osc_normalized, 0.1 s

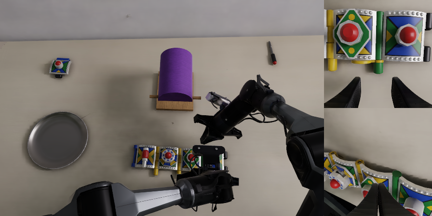R 282 -109 66, -27 51 -81, -13 -86 -50, 0. L 166 -101 64, 26 2 -96, -5 -100 -3, 36. Camera 10 -1 872, 43 3 -90, 1 -100 -3

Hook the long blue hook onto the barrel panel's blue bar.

[0.000, 0.000, 0.000, 0.000, 0.000, 0.000, 1.00, 0.002, -0.001, -0.001, 0.000, 0.000, 0.000, 0.26]
